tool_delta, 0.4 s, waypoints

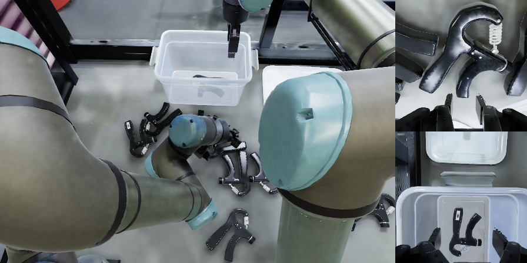R 95 562 612, 0 100 -1, -7 -1 -100, 73. L 96 715 388, 44 79 43, -70 0 71, 35. Camera 765, -2 88 48, 100 2 0

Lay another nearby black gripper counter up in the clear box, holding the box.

R500500500500500500499 L513498529500500500500
